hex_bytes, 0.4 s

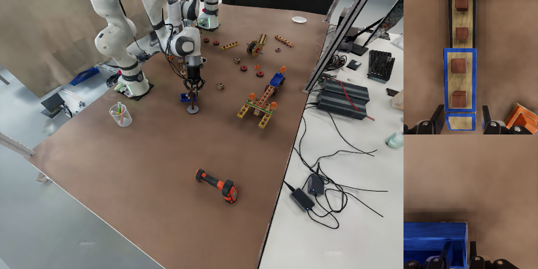R -55 720 797, 2 92 -38, 100 2 10, 25. L -187 731 1262, -1 100 -2, -98 -1 -19, 46. Camera 765, -1 83 56, 100 2 0

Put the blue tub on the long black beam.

8017FC82F800800800B6E7FF8016C37FA8078007CF
